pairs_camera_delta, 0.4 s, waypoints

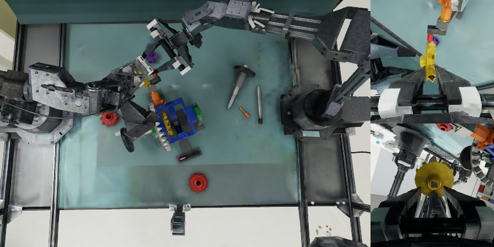R -98 -161 607, -79 51 35, 59 78 21, 39. L -136 -124 592, 16 -38 91, -78 52 35, 13. Camera 797, 2 -16 -99

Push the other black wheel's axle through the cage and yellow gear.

R: position x=+14 y=-7 z=-5 rotation rx=-0.4 ry=+0.3 rz=+0.0 grip=+1 | L: position x=+0 y=+1 z=+0 rotation rx=+0.0 ry=+0.0 rz=+0.1 grip=-8
